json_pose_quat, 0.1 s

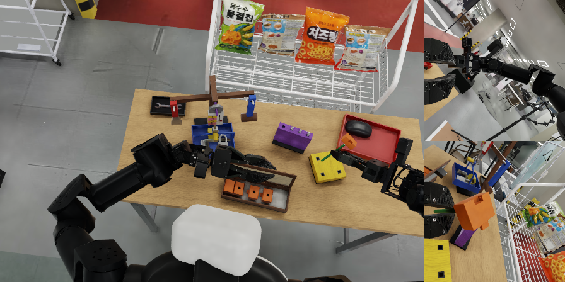R 482 -366 172, 52 73 -43, 38 -65 -66, 7. L 340 -134 334, -12 -99 -5, -79 12 -60, 20. Camera -8 16 1328, 39 2 -92, 9 -100 2
{"right": {"position": [0.482, -0.366, 0.172], "rotation": [0.411, -0.845, -0.059, -0.337], "gripper": 0.007}, "left": {"position": [0.340, -0.134, 0.334], "rotation": [0.342, 0.284, -0.666, 0.599], "gripper": 0.020}}

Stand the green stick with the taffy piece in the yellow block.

{"right": {"position": [0.514, -0.396, 0.144], "rotation": [0.289, -0.873, -0.135, -0.370], "gripper": 0.000}, "left": {"rotation": [0.342, 0.284, -0.666, 0.598], "gripper": 0.022}}
